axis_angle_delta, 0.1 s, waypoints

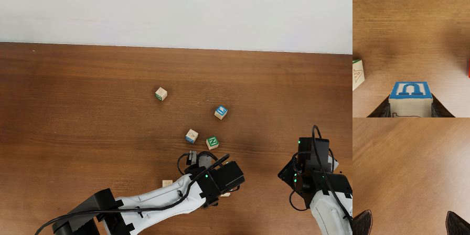R 244 -313 111, 27 -29 -92, -68 -74 3, 67. L 208 -27 63, 21 2 -98, 0 -100 -2, 30. Camera 37 26 906, 43 1 -90, 5 -100 1

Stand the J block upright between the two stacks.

right position: 0.9 -0.5 0.9; rotation: -0.23 -0.84 -0.49 2.6; gripper: 6.8
left position: 0.4 0.0 -1.1; rotation: -0.25 -0.89 0.38 2.6; gripper: 1.8
